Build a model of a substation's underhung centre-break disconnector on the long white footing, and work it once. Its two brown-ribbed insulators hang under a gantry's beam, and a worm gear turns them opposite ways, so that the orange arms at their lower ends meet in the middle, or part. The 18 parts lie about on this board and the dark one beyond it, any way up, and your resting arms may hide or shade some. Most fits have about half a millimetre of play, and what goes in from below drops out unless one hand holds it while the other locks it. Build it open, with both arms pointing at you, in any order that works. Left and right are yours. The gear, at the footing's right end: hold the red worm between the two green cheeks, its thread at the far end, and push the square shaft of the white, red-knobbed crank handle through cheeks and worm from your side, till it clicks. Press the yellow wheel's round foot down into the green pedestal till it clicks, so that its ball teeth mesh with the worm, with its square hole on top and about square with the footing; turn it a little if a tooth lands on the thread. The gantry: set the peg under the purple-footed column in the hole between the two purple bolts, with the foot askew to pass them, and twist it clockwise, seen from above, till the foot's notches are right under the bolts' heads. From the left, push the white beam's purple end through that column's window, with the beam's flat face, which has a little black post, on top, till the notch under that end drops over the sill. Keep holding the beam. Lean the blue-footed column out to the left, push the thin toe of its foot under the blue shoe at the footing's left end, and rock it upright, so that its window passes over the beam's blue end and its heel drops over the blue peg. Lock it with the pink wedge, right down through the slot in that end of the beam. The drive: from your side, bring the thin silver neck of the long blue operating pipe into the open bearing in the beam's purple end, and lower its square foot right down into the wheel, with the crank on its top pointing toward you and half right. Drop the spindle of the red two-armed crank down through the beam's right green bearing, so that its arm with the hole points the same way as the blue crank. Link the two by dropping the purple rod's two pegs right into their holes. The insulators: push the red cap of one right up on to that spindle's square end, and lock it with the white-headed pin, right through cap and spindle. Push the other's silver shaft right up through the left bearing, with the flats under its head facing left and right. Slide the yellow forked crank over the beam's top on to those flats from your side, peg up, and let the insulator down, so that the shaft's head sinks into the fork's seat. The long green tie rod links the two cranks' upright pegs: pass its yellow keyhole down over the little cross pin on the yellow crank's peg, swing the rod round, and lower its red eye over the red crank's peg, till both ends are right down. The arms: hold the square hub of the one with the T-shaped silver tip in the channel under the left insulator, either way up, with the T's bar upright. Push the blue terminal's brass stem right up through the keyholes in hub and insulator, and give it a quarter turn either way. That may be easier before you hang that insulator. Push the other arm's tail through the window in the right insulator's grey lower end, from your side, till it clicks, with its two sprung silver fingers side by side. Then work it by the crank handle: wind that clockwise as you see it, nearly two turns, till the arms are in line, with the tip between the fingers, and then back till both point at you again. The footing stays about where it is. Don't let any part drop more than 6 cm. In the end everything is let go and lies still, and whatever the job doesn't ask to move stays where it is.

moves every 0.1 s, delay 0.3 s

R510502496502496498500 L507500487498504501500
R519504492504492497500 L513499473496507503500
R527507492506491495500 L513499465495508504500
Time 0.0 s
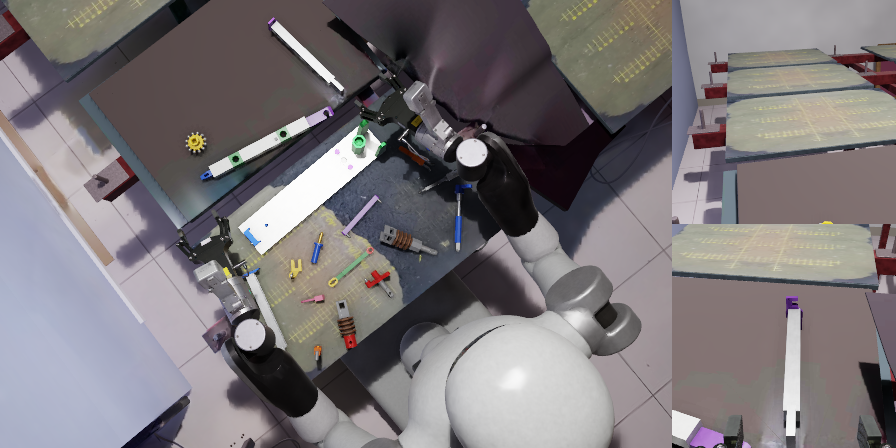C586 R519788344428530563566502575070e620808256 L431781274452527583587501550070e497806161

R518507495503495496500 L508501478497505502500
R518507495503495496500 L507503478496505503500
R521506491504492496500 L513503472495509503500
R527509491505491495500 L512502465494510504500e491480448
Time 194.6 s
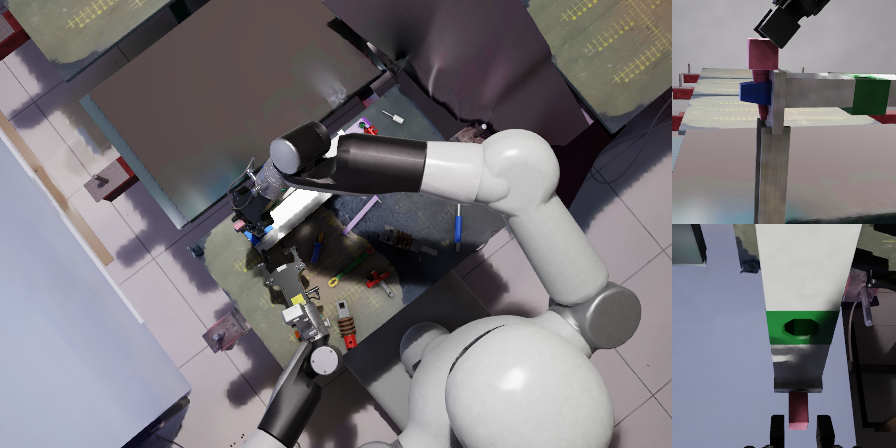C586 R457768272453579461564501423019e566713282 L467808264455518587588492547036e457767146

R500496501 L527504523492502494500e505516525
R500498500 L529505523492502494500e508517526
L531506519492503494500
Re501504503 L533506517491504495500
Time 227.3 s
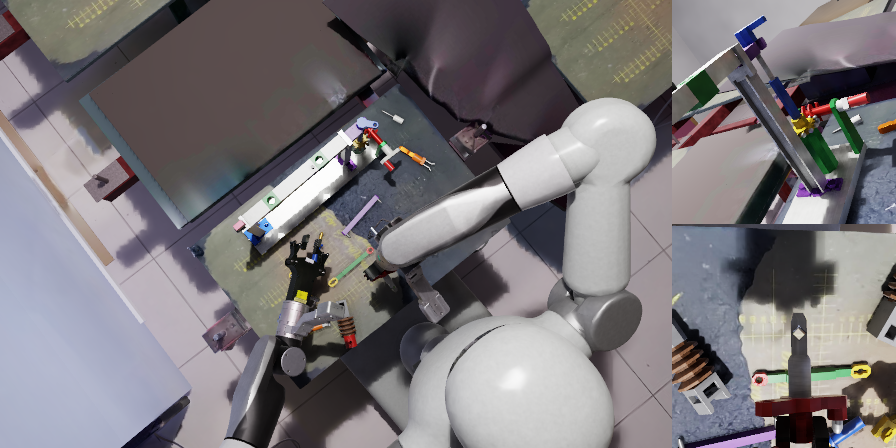C586 R524795252491599490423486437013e597703292 L488806267523524594583547468023e452745144

R493471514511502507490e511476482 L497493505495501490500
R491469517512502507490e512474480 L499494505494502487500
R493474515511502506490 L498492506496501490500
R492476516511501506490 L498492506496501490500
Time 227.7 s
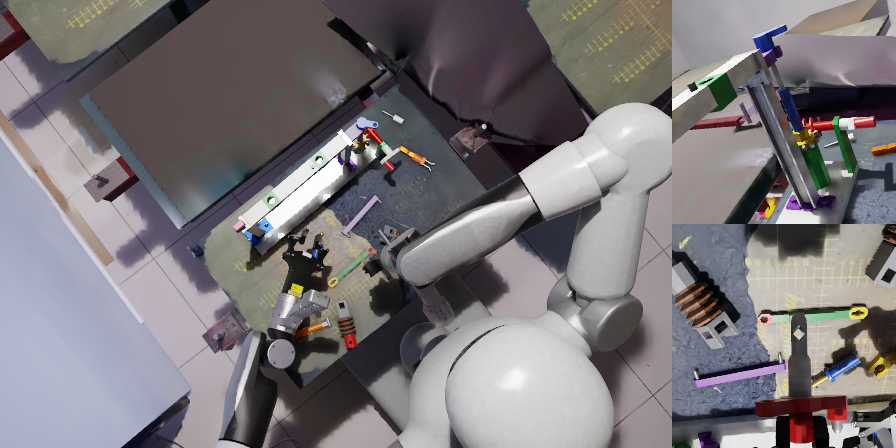C586 R522784258481598505423489437013e601695288 L488804269529528591588529463023e452745144

R490473520513501508490 L500491507494502488500
R491477515510502506490 L498492507495501491500
R491479516510502506490e505488487 L499492506496501490500
R487477522513502508490e504488486 L500492506494501487500
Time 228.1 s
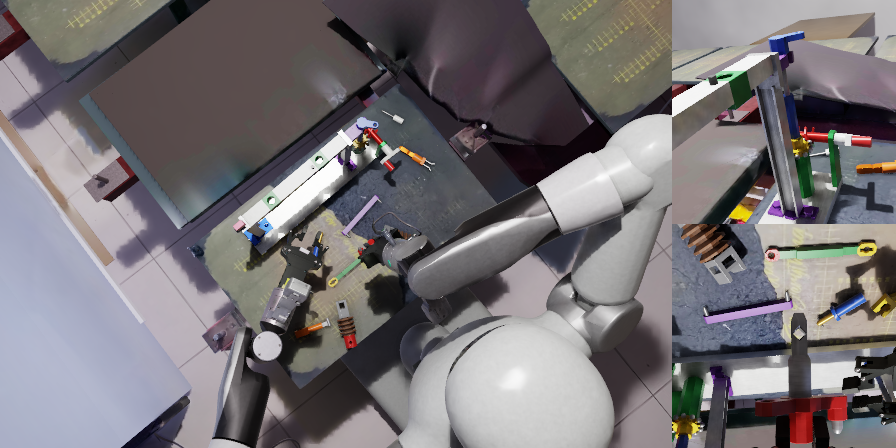C586 R518773265472594522422492437013e605688282 L488801271537529588591510459023e451744145

R490481518510501506490 L499493506495501491500
R490484518510501505490 L499492507496502491500
R486482525512502507490 L499492507494502487500
R488485520510502506490 L498493506495501491500
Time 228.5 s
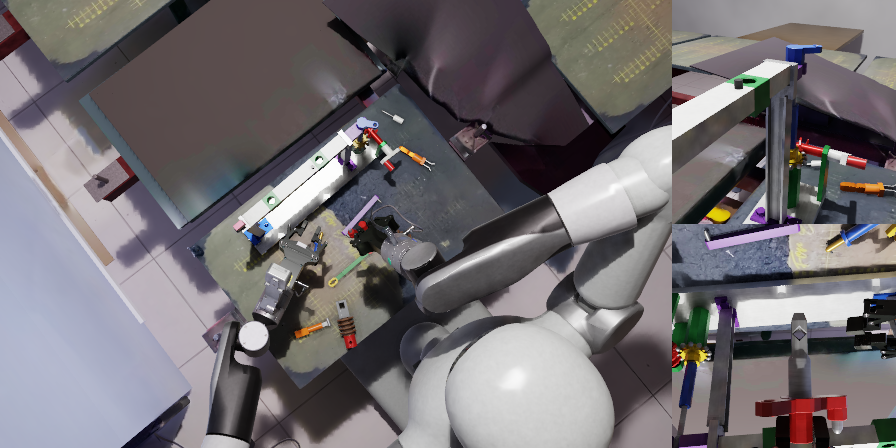C586 R514765272465587535422494438013e606684278 L488798274543530585590493457023e451743148

R488487520510502506490 L499493506496501491500
R484486526512502507490 L500492506495501488500e499505506
R487489522509502506490e493501501 L499494506495501490500
R486491523509502505490e491503503 L500498503498501495500
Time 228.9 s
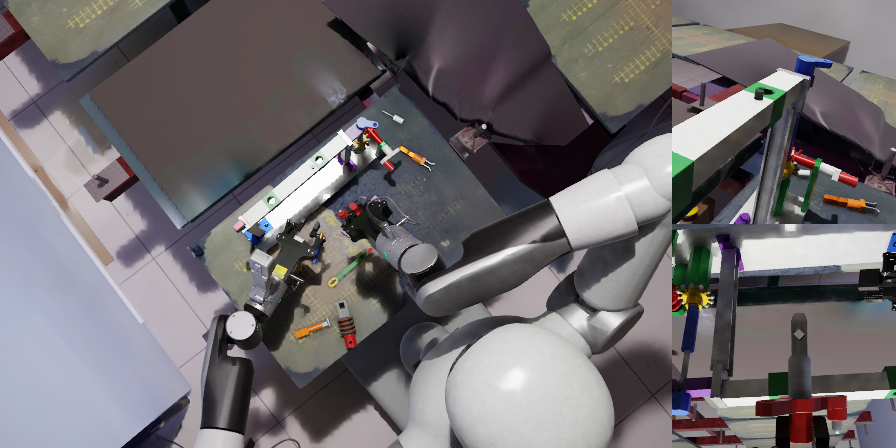C586 R508759281459577549421496439013e605683276 L489796276550529582586475456023e450743150

R484494526510502506490
R485496525509502505490
R488499520507502504490
R489501517506501503490
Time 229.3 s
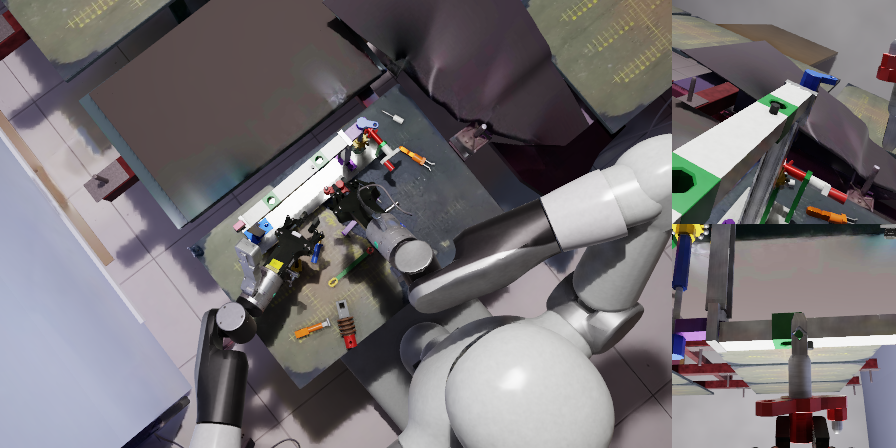C586 R502755292454564561419498441013e602683275 L488794277553528580583466456023e450744152

R491503513504501502490
R493502511503501502490
R494501509503501502490
R496501508
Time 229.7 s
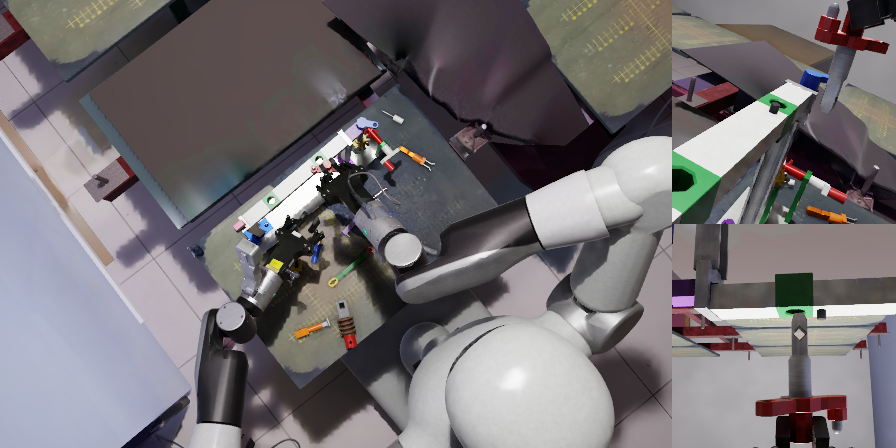C586 R497755299452556567418499442013e598683275 L488794277553528580583466456023e450744152

R496501506502500501490
R496500506
R496501506502500501490
R496500507502501501490
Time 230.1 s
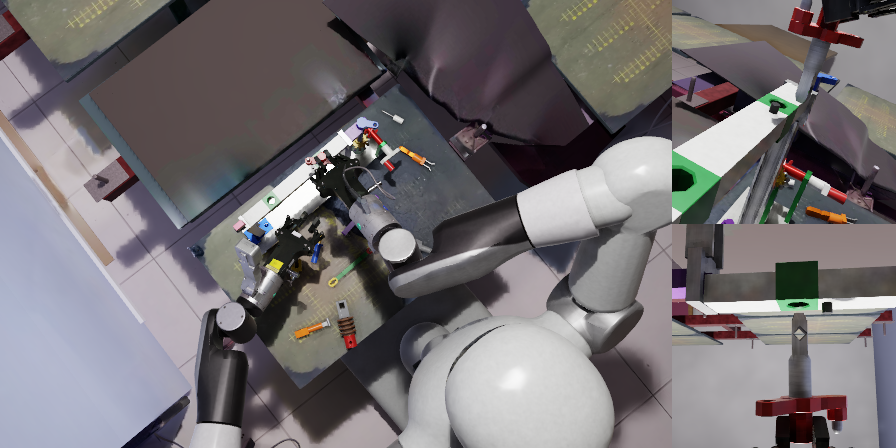C586 R495755302451552570418499443013e596684275 L488794277553528580583466456023e450744152

R498501503
Re499503504
Re501503504
hold
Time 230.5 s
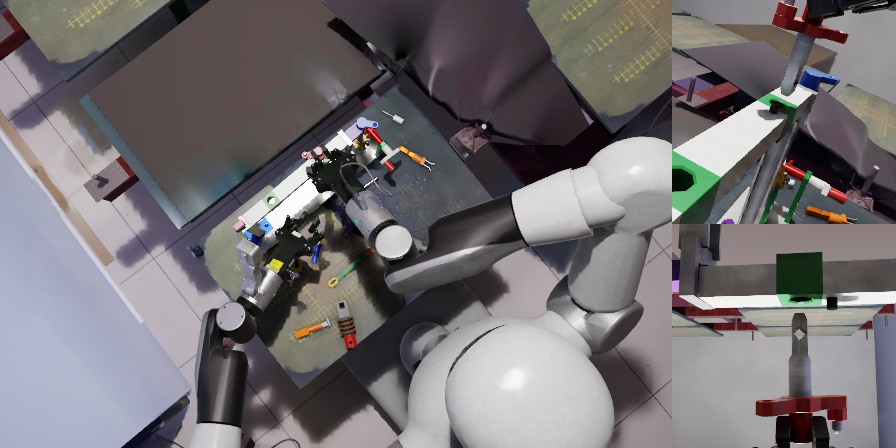C586 R494755304451551571418500443013e594684275 L488794277553528580583466456023e450744152

hold
hold
hold
hold
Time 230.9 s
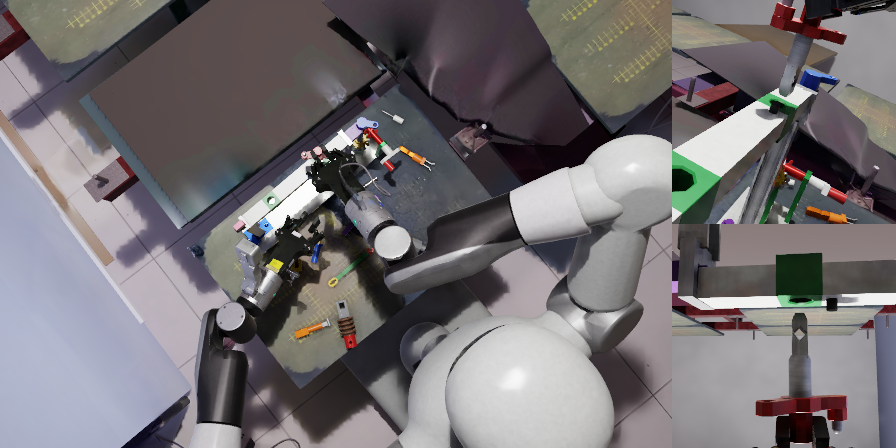C586 R494755304451550571418500443013e594685276 L488794277553528580583466456023e450744152

hold
R500504501501500501490
R499509501
R500512500
R500509499
R501508499
R500509499
R500514499
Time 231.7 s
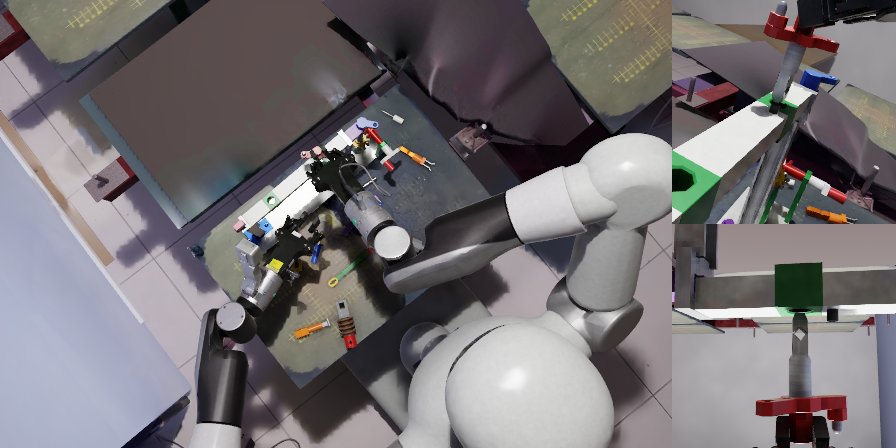C586 R493758305451549572417499444013e592686276 L488794277553528580583466456023e450744152

R500518499
R501518499
R501515499
R500513500
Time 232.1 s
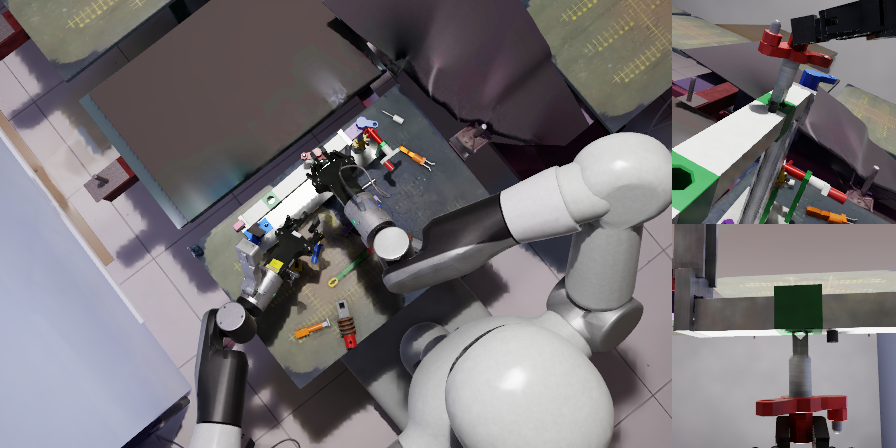C586 R493762305451549572417499444013e590687277 L488794277553528580583466456023e450744152

R500509500e498506506
R500507500e499506506
R501508499
R501508499
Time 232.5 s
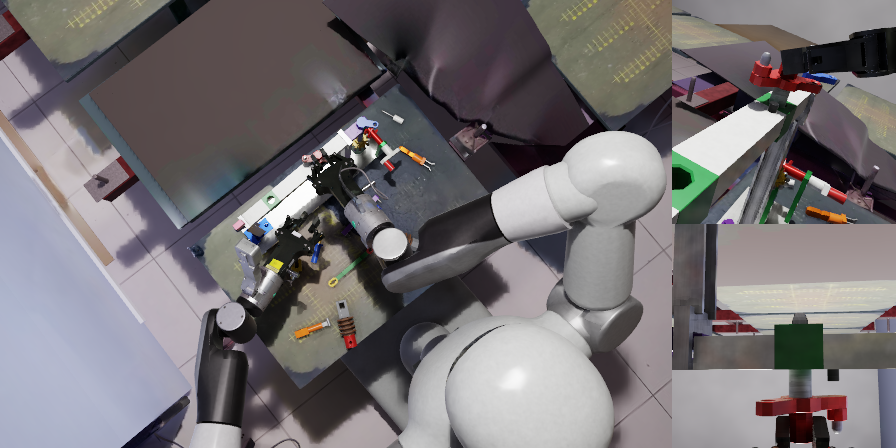C586 R493767305451549572418500443013e588689278 L488794277553528580583466456023e450744152

R501509500
R500508500
R500505499
R500502499
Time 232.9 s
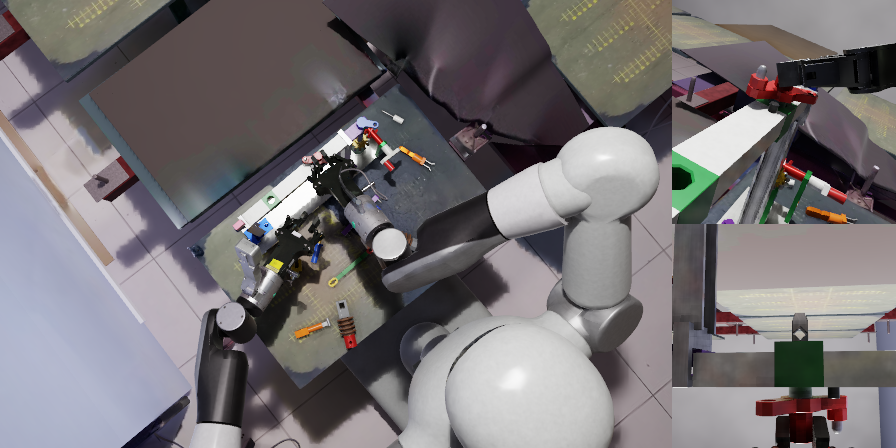C586 R493769305451549572417499444013e587691279 L488794277553528580583466456023e450744152

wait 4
R500501500
R500500500
R500500500500500500514
R500500500500500500508
R500500500500500500506
hold
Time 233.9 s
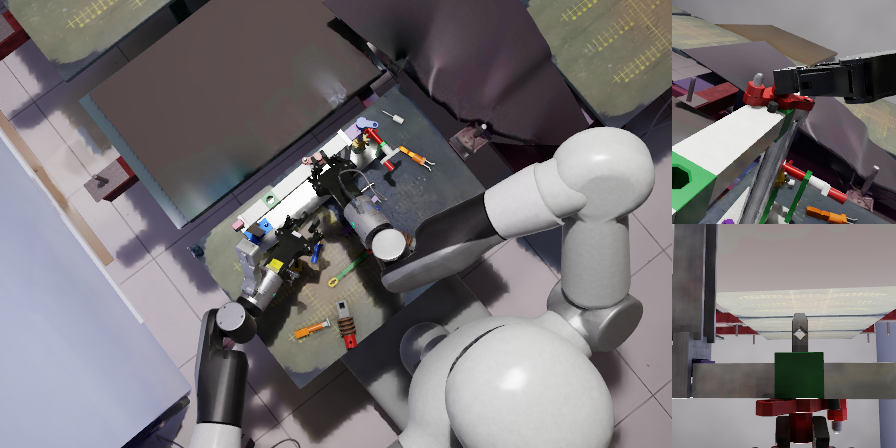C586 R493770305451549572418500443014e586691279 L488794277553528580583466456023e450744152

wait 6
R505495493 L502507495496503506500
R509490487 L504515489493506512500
R514482491 L505515488492507514500
R518477498 L504516488492506514500
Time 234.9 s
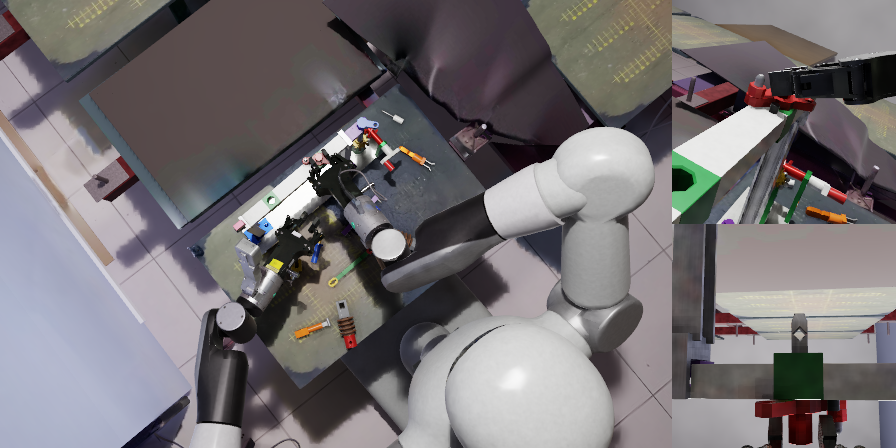C586 R494770304451550572417500444022e588690279 L489796276554531578584468456023e450743152

R520474508 L504514490493506513500
R521473515 L505513490493506511500
R517478515 L504509493495505508500
R517478515 L503509493495505509500
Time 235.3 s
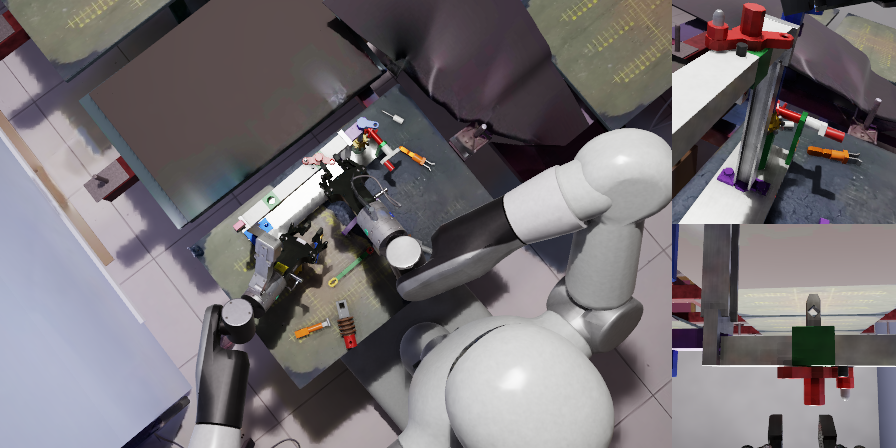C586 R501763302451550571418500443022e595687278 L490803271552551569584479451023e450740153

R520476517 L503512491494505511500
R518478516e535509511 L504509493495505509500
R509487508e519512512 L505511491494506510500
R502498501 L505515489493507513500e500498509
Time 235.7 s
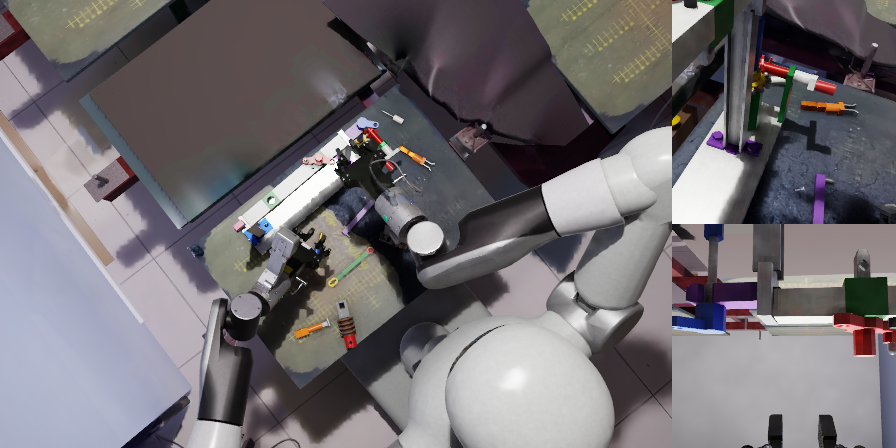C586 R508755308451550571418500443022e607686280 L492808268549563560583486446023e450737155

L504509493496504508500e500501505
L504507495497503506500
L502511492495504508500
L504510493495505508500
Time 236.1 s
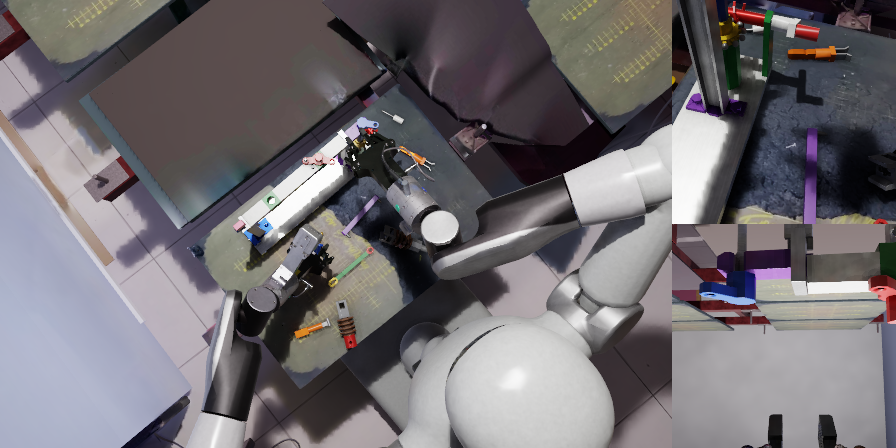C586 R511751310451549572418500443022e614688282 L493813264544574551580493441023e450736159

Re501505505 L502505496497503505500
Re501505505 L501504497498502504500
L501505496497502505500
L502506495497503506500
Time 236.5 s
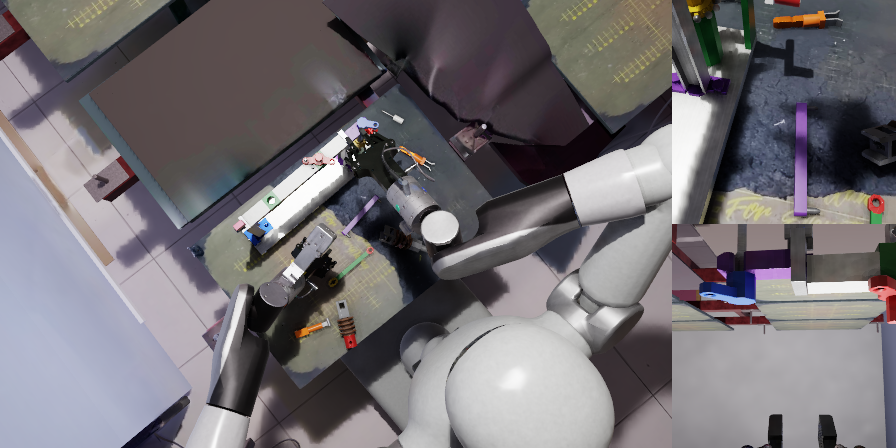C586 R511751310451549572418500443022e614688283 L494816262539581544578497437023e450735161

L502506496498503505500
L501506495497503505500
L501505496497502505500
L501502498499501503500
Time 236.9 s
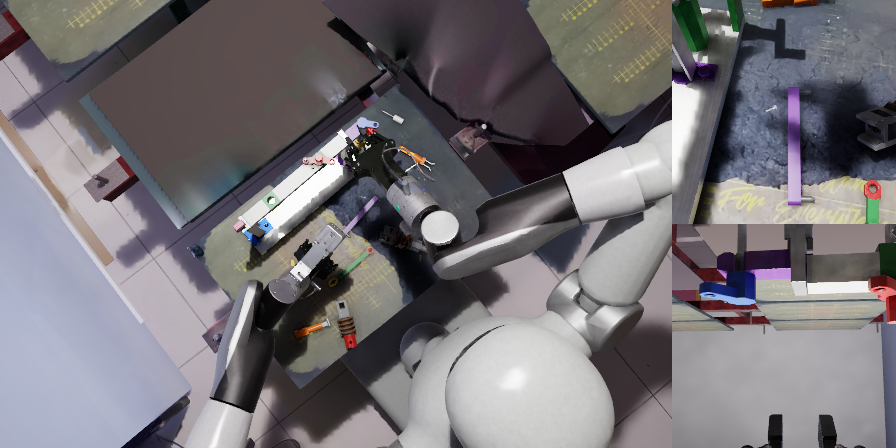C586 R511751310451549572418500443022e614689284 L495819260535585540576499435023e450734164

hold
hold
hold
hold
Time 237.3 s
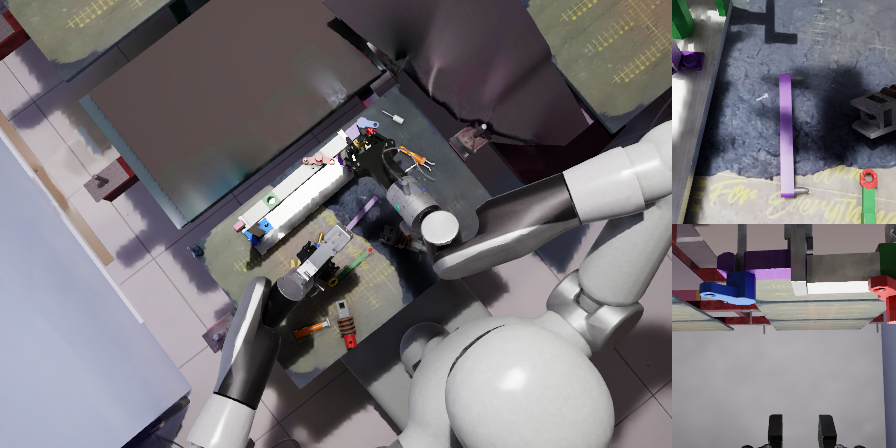C586 R511751310451549572418500443022e614689284 L495820259532587537575501433023e450734167

L508505511
L518510521
L525512523
L524513523
L523513523500501499500
L521511520
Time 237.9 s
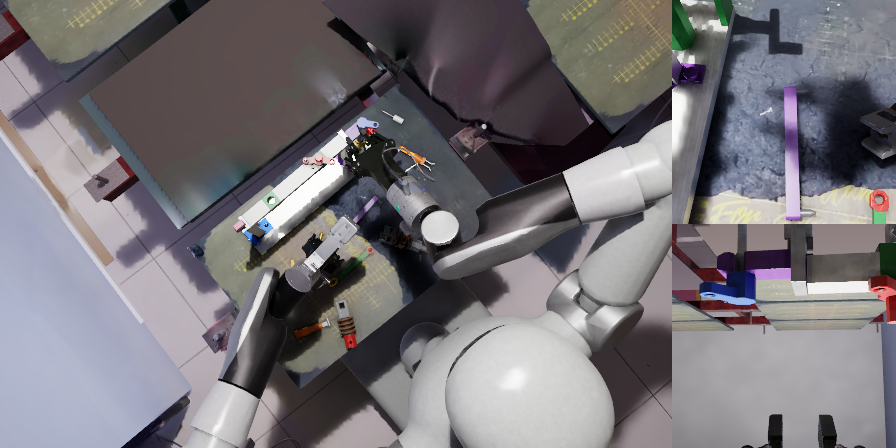C586 R511751310451549572418500443022e614689284 L500823265531587538575502434023e451735174

L515508514e505514516
L511509510e504514511
L509511508
L508510507
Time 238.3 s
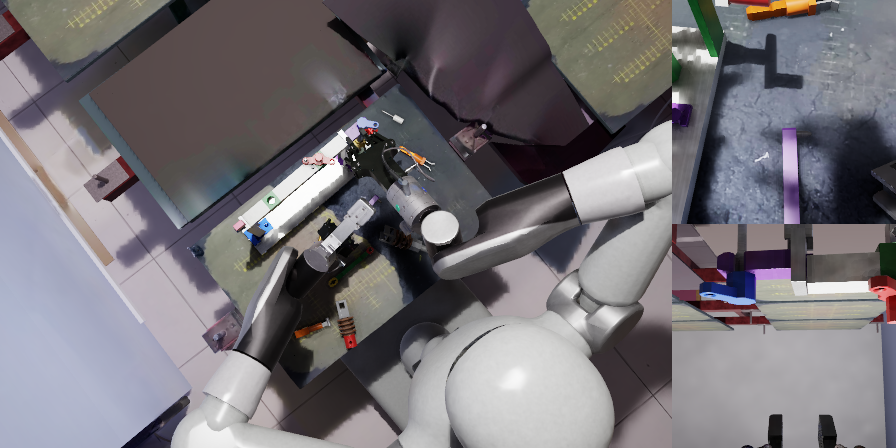C586 R511751310451549572418500443022e614689284 L507827273532587537574502433023e453740184

L507507506
L505506505
L504506504
L504507503
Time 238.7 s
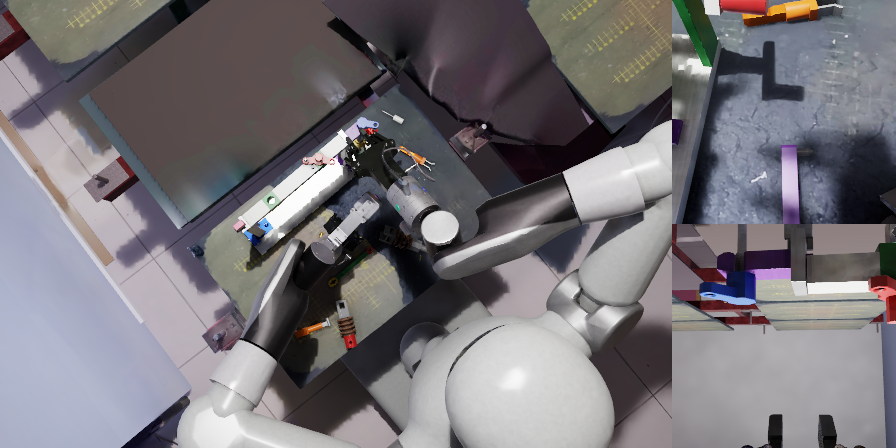C586 R511751310451549572418500443022e614689284 L510831276532587537574501433023e455743187

L504507503
L503505502
L502504501
L501503501
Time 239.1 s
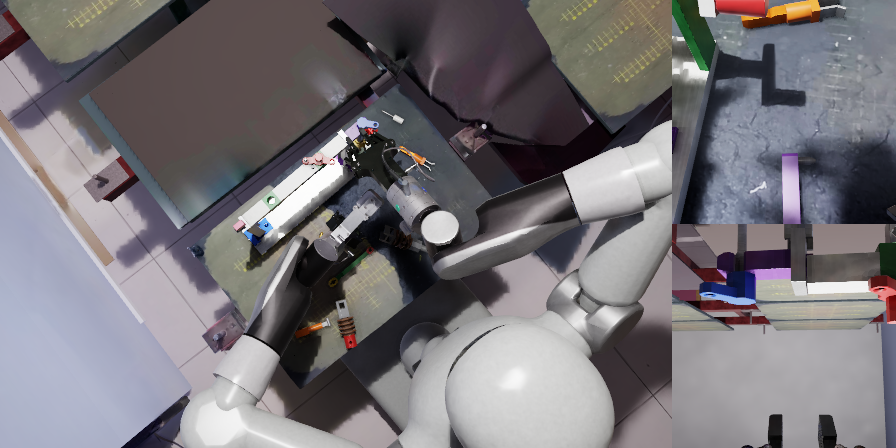C586 R511751310451549572418500443022e614689284 L511833278532587537574501433023e456745189

L501502500500500499477
L501502500500500499477
L500502499500500500488
L500502499500500500490
